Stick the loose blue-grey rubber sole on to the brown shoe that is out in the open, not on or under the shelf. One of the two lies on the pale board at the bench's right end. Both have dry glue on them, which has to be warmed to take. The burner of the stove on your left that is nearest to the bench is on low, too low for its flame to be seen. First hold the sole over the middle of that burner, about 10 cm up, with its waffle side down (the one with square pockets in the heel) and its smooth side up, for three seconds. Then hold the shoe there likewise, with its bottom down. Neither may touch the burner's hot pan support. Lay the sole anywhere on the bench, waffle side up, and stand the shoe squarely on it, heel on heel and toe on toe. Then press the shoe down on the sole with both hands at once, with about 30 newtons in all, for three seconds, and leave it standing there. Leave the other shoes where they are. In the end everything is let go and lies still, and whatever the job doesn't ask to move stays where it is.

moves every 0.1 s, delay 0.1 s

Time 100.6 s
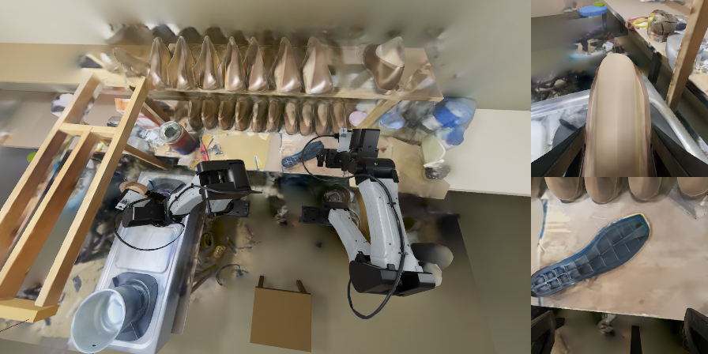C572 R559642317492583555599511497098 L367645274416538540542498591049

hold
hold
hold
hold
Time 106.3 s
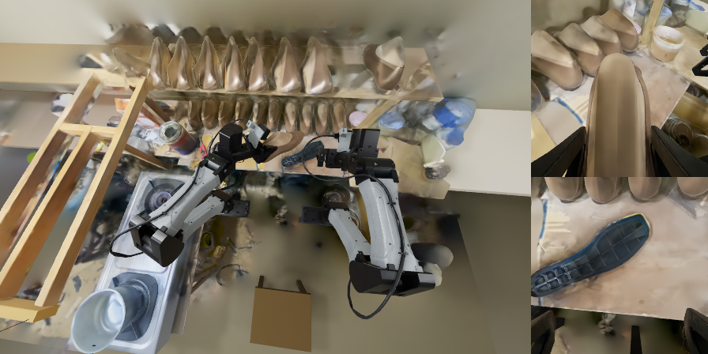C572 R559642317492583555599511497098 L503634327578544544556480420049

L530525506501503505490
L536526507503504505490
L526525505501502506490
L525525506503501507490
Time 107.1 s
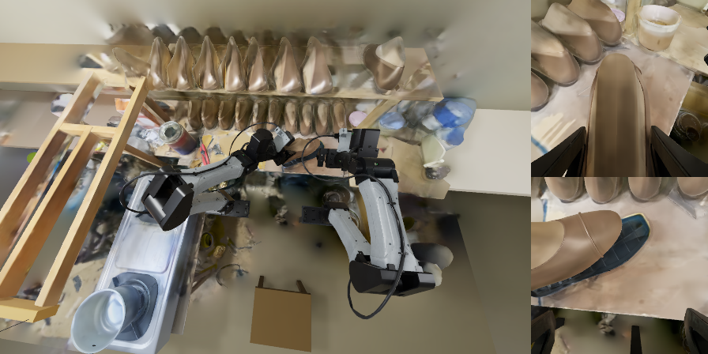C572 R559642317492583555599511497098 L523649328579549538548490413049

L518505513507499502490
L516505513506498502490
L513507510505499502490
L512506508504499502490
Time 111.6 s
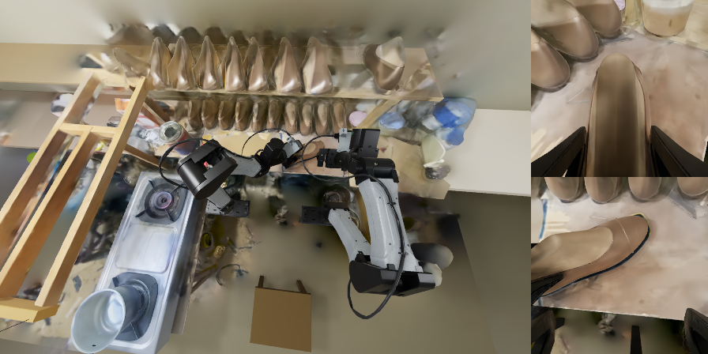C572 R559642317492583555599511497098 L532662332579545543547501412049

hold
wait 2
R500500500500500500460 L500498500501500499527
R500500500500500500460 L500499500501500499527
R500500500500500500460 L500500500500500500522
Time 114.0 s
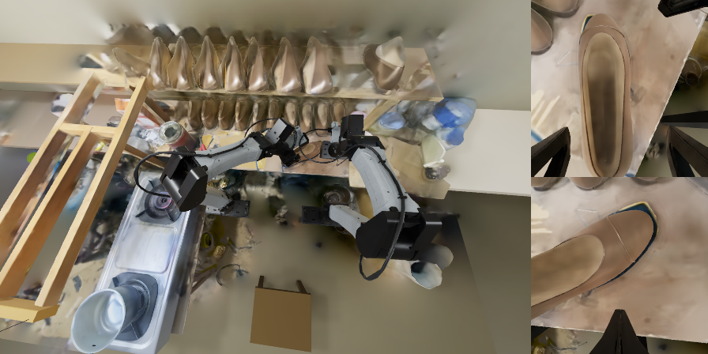C572 R559655329491592537599514491000 L526652326555582518541492409074

R493501533498500503500 L511481514494505509500
R493499530500500503500 L510484513495505507500
R494495523502499503500 L508489512497503504500
R493494520502499503500 L508491512498503503500
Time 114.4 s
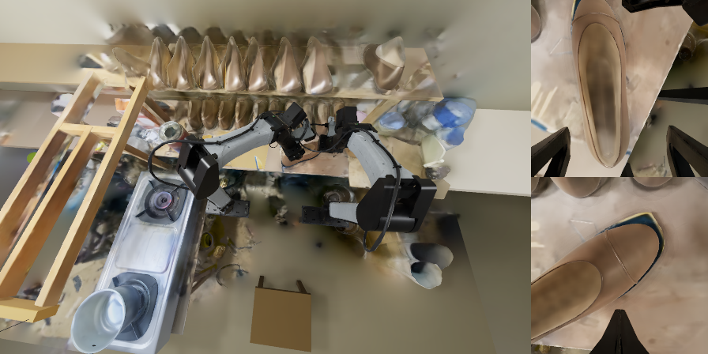C572 R558659335490594531598514490000 L527648328544589508538490408074

R493494520502499503500 L506492510497502503500
R494495521502499503500 L507492511497502503500
R494495519501499503500 L507492511498502502500
R494494519502499502500 L506493511498501502500
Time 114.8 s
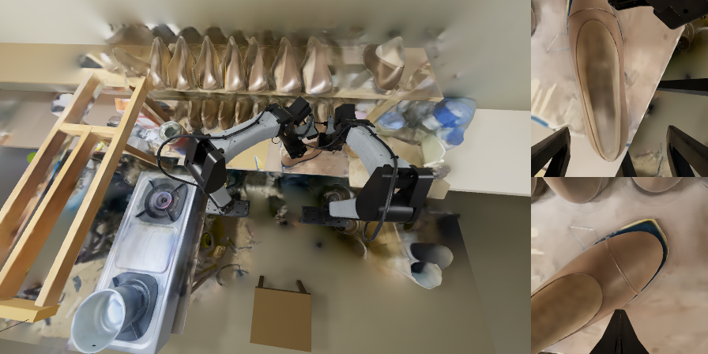C572 R558660338488595529598515489000 L528647328538592503536488408074

R494494519502499502500 L506494510498501502500
R494495518 L506494510497501503500
R494494516502499502500 L505495510
R494493513503499502500 L506497510
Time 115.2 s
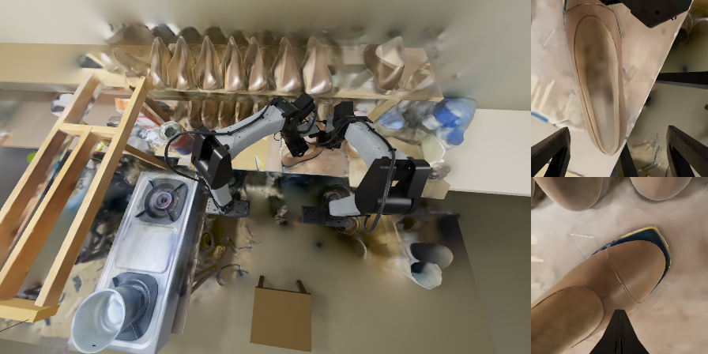C572 R558661341488595528598516488000 L528646328534594499536486408074

R494492512503499502500 L504498509
R494491511503499502500 L504498509
R494491511503499502500 L504498509
R494491511503498502500 L504498508
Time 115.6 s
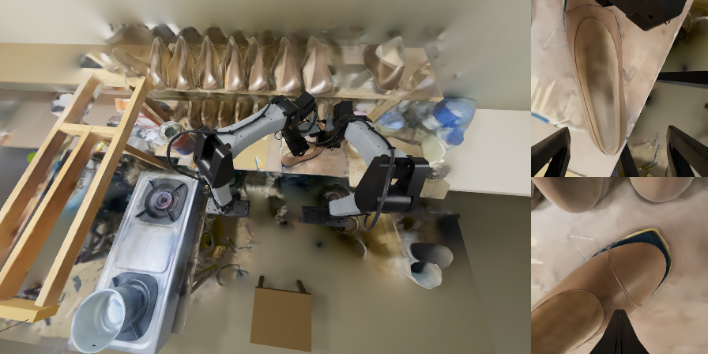C572 R558661342488595528598516488000 L529645329534594499536486408074

R495494508503499502500 L502499507
R497497504 L501499504
R499499502 L502499502
hold
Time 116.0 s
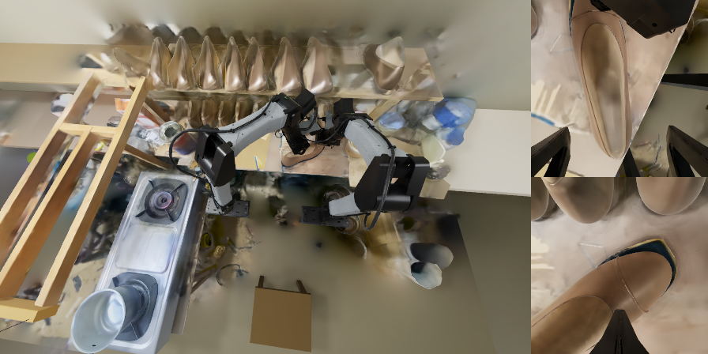C572 R556660343486594530598518489000 L529645331534594500536487408074

hold
hold
hold
hold
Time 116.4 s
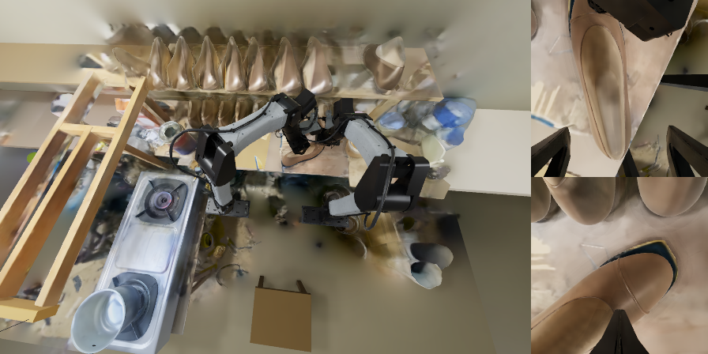C572 R556660344486594530598518490000 L529645330535594499536486408074

hold
L500500500500500500460
L500500500500500500460
L500500500500500500460
L500500500500500500465
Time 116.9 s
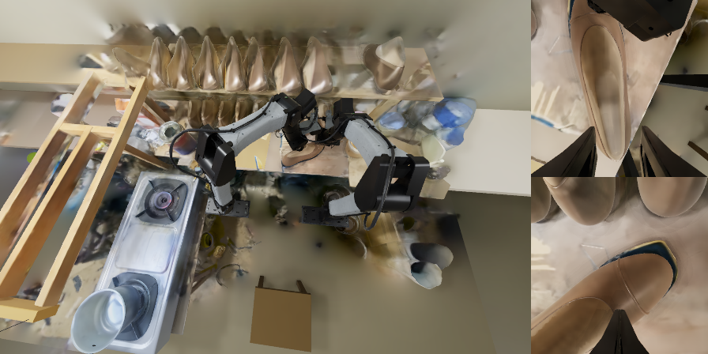C572 R556659344486594530598518490000 L529645330535594499536486408024

L500500500500500500476
hold
hold
hold
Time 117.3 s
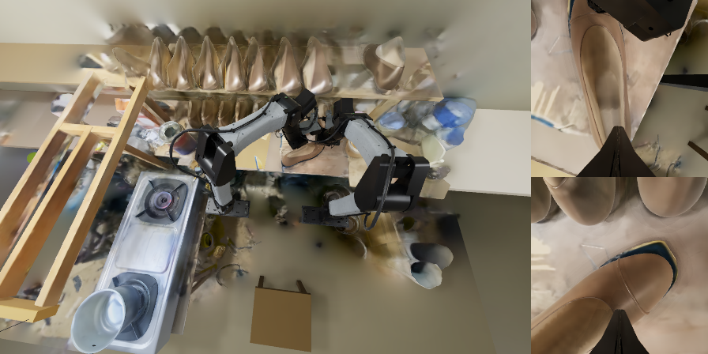C572 R556659344486594530598518490000 L529645330535594499536486408000

hold
R500506500 L500506500
R500511500 L501511501
R500513498 L500512500
R500518492496500499500 L498517498
R500521490495500500500 L496520496
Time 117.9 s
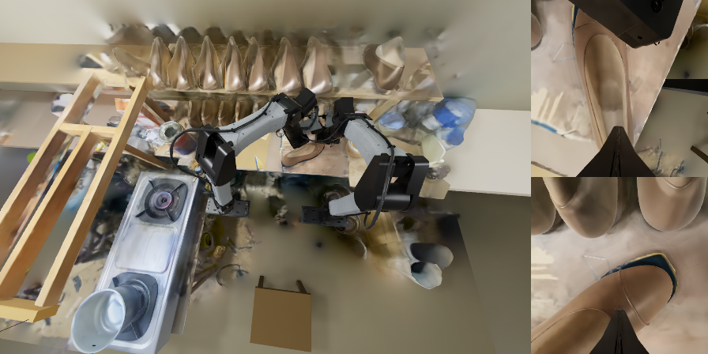C572 R556659347486593534598518490000 L531645332537593501535487407000

R500522489495500500500 L496522496498500502500
R500522489495500500500 L495522495498500503500
R500521489495500500500 L495521495498500503500
R500521489495500500500 L495520495498500503500
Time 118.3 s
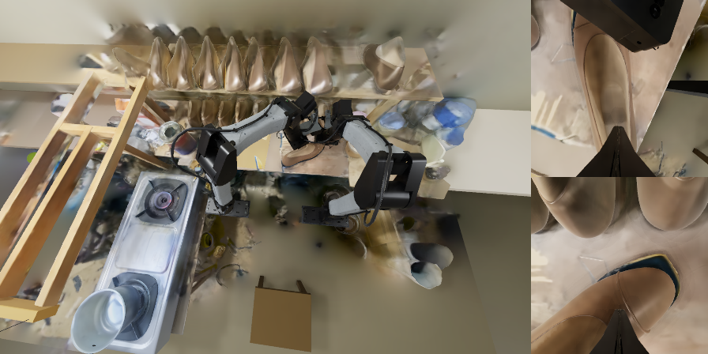C572 R557663347486593534598518490000 L531648332537593501535487407000

R500520489495500500500 L495519495498500503500
R500517489495500500500 L494516494497500503500
R500514489496500500500 L494514494498500503500
R500512489496500500500 L495513494498500503500
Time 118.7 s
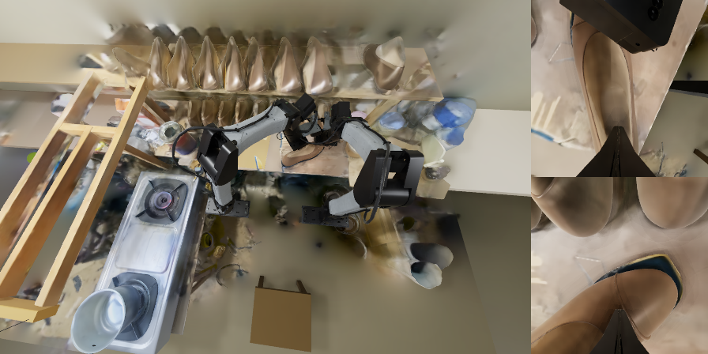C572 R557665347486593534598518490000 L531650332537593501535487407000

R500512488495500500500 L495512494498500503500
R500511489496500500500 L495512495498500503500
R500511489496500500500 L495511495498500502500
R500510490496500500500 L496509496
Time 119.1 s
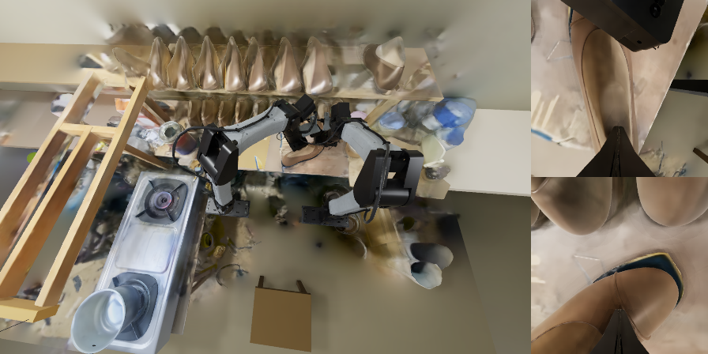C572 R556666346486593533598518490000 L531652332536593500535487407000

R500507493 L497506497
R500507493 L497506497
R500507493 L496506497
R500506493 L496506497
R500506493 L496506497
R500506493 L496506497
R500506493 L496506497
R500505494 L496506497
R500505494 L496506497
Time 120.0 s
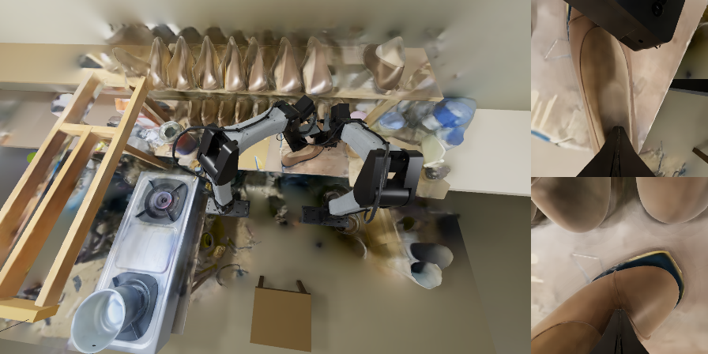C572 R557666346486593533598518490000 L531652332537593500535487407000

R500505495 L496506497
R500505495 L496506497
R500505495 L496506497
R500505495 L496506497
R500505495 L496506497
R500505495 L496506497
R500505495 L496506497
R500505495 L496506497
R500508494497500500500 L496509497498500503500
R500511493496500500500 L497512497498500503500
R500513492495500500500 L497515497498500503500
R500515491494500500500 L497518497497500503500
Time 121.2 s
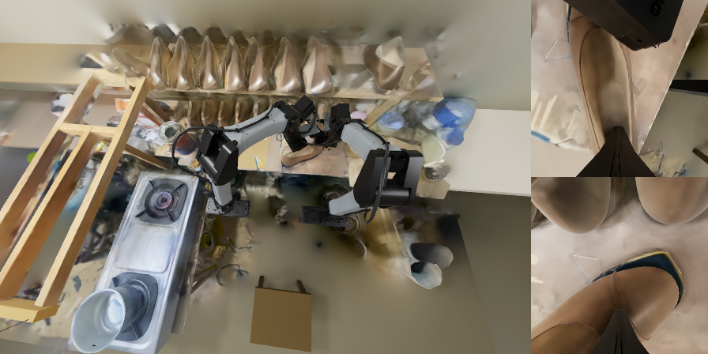C572 R557666346486593533598518490000 L531652332537593500535486407000

R500515491494500499500 L497517497497500503500
R500515491494499500500 L496517497497500504500
R500515491494500500500 L496517497497500504500
R500515491494499500500 L496517497497500504500
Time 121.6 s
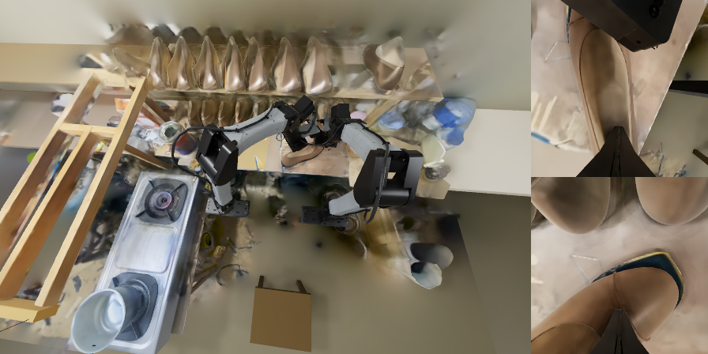C572 R557666346486593534598518490000 L531652332538592500535486407000

R500515491494499500500 L496517497497500504500
R500515491494499500500 L496517497497500504500
R500515491494499499500 L496517497497500504500
R500514491494499500500 L496517497497500504500
R500514491494499500500 L496517497497500504500
R500514491494499500500 L496517497497500504500
R500514491494499500500 L496517497497500504500
R500515491494499500500 L496517497497500504500
R500515491494499499500 L496517497497500504500
R500514491494499499500 L496517497497500504500
R500515491494499500500 L496517497497500504500
R500514491494499500500 L496517497497500504500
R500515491494499500500 L496517497497500504500
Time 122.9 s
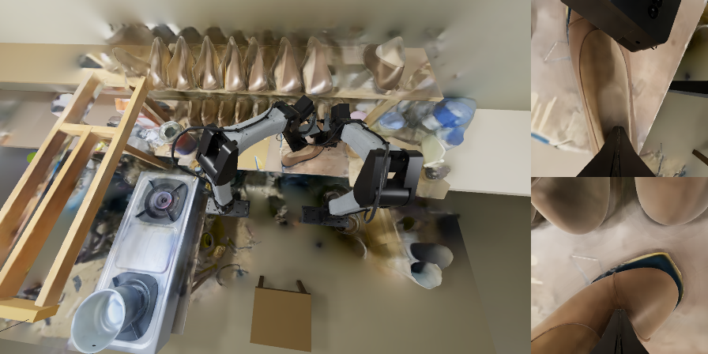C572 R557666346486593534598518490000 L531652332538592500535486407000

R500514491494499499500 L496517497497500504500
R500514491494499500500 L496517497497500504500
R500514491494499500500 L496517497497500504500
R500514491494499499500 L496517497497500504500
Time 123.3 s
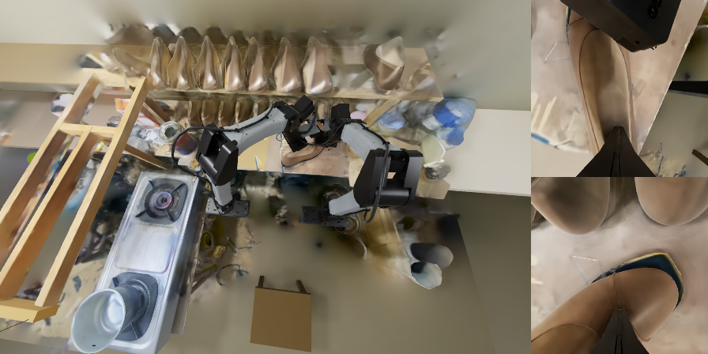C572 R557666346486593534598518490000 L531652332538592500535486407000

R500514491494499499500 L496518497497500505500
R500514491494499500500 L496517497497500505500
R500514491494499500500 L496517497497500504500
R500514491494499499500 L495517497497500504500
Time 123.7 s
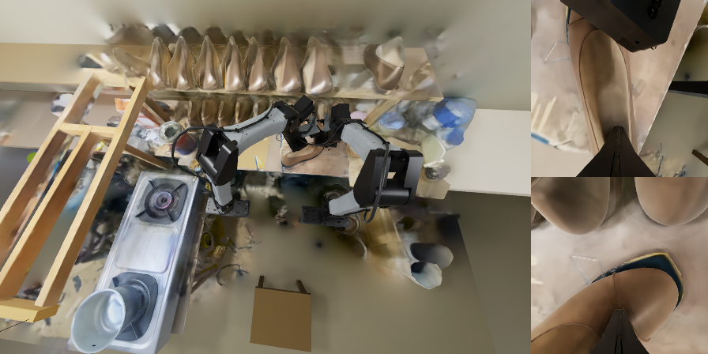C572 R557666346486593534598518490000 L531652332538592500535486407000

R499514491494499500500 L496517497497500505500
R500514491494499500500 L496517497497500505500
R500514491494499500500 L496517497497500505500
R499514491494499499500 L496517497497500504500
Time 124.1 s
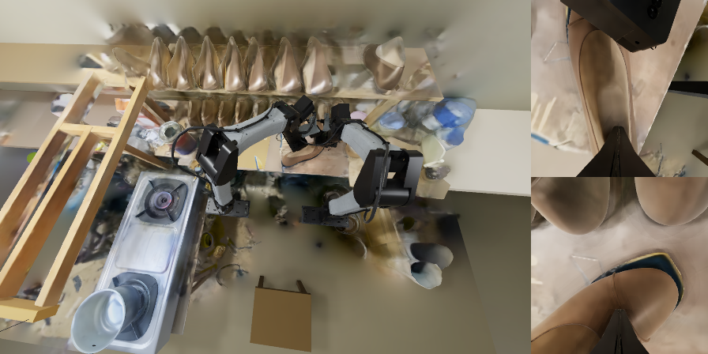C572 R557666346486593534598518490000 L531652332538592500535486407000

R499514491494499499500 L496517497498500504500
R500514491494499500500 L495517497497500505500
R500514491494499500500 L495518497497500505500
R500514491494499500500 L495517497497500505500
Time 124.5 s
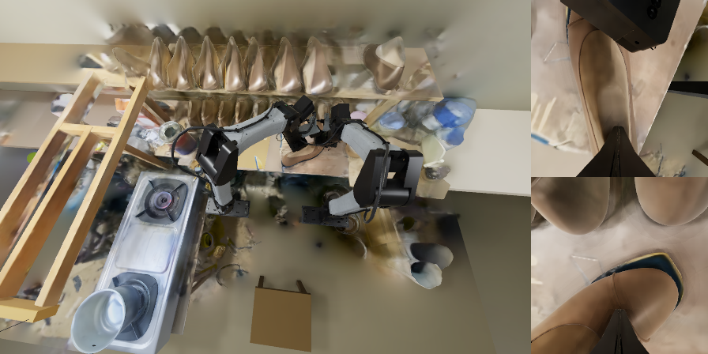C572 R557666346486593534598518490000 L531652332538592500535486407000

R499514491494499500500 L496517497497500505500
R499514491494499500500 L496517497497500505500
R500514491494499499500 L496517497498500505500
R499514491494499500500 L495517497498500505500
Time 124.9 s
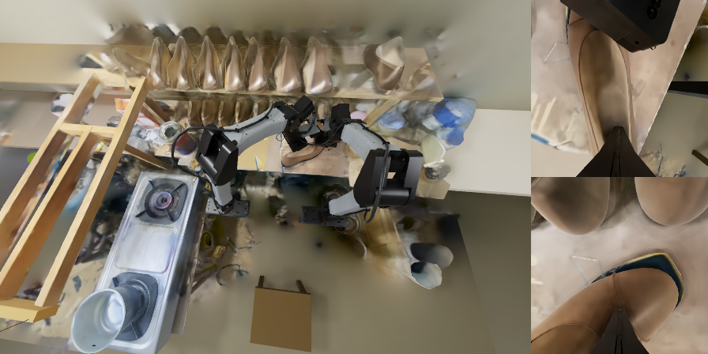C572 R557666346486593534598518490000 L531652332538592500535486407000

R500514491494499500500 L495517498497500505500
R499514491494499500500 L495517498497500505500
R499514491494499500500 L495517498498500505500
R499514491494499499500 L495517497498500505500
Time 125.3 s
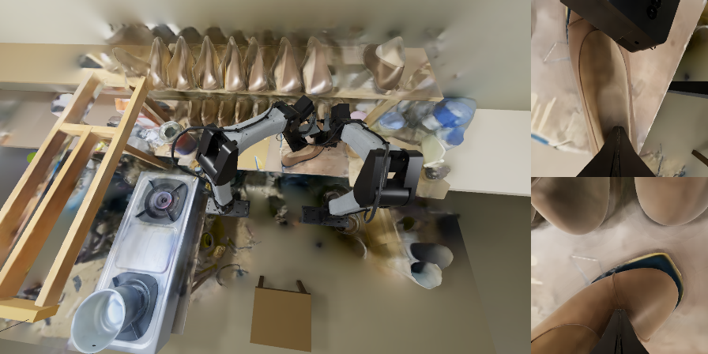C572 R557666346486593534598518490000 L531652332539592500535486407000

R499514490494499499500 L495517497497500505500
R500514490494499500500 L495517498497500505500
R500514491494499500500 L495517498498500505500
R500494495496499499500 L497496498499500503500
R500473499499499499500 L498474500501500501500
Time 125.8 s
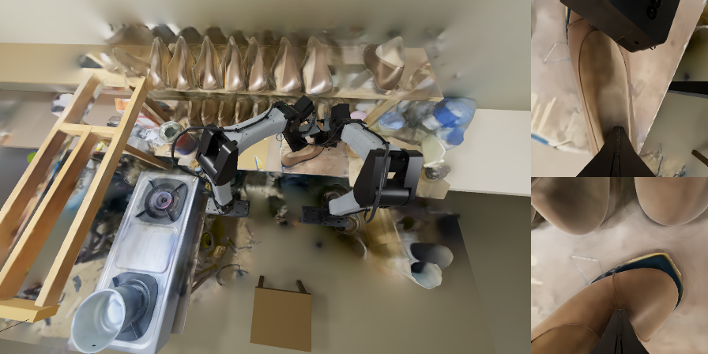C572 R557666346486593533598518490000 L531652332538592500535485407000

R501461498 L497461500
R501452501504499500500 L501449504505500497500
R509438497510499500500 L490446497506500496500
R517427488514498500500 L478444489506500496500
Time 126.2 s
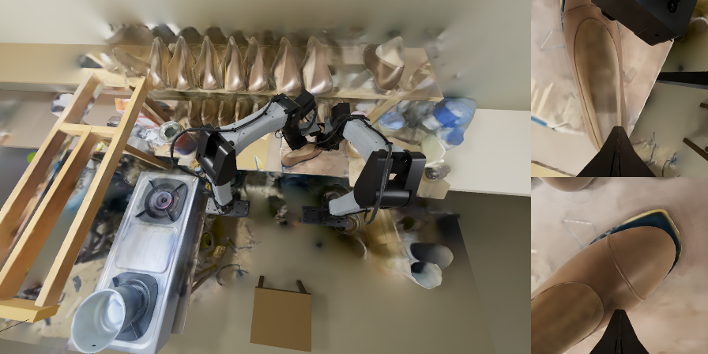C572 R557661337486597519598517487000 L528645328533594495536483408000

R518432489515498500500 L477447489507500495500
R514443499515497499500 L483452495508500494500
R509455506513497499500 L488464499506500495500
R507462506511497499500 L491473500505500496500
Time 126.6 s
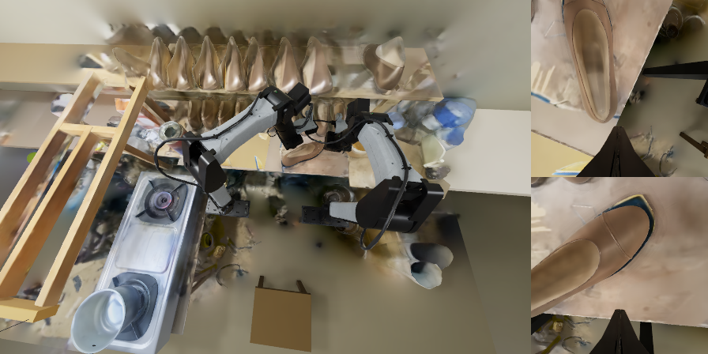C572 R562649329485596523598518487000 L521635324534594496535483408000

R507463507511498499500 L493473501505500496500
R506464508512498498500 L494471500506500495500
R506465509512498498500 L495471501506500495500
R506466508511498498500 L495471501506500495500
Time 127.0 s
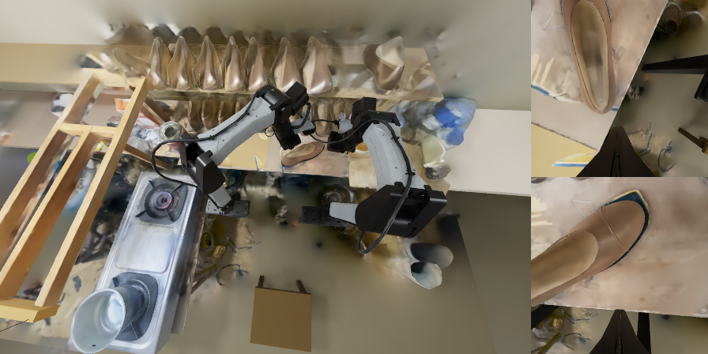C572 R563646327485596523598518488000 L519634323533594496535483408000

R506466509511499499500 L495472501506500495500
R506466509511499499500 L496471501506500495500
R505468510511499499500 L496472502506499495500
R504470511511498498500 L498474503506499494500
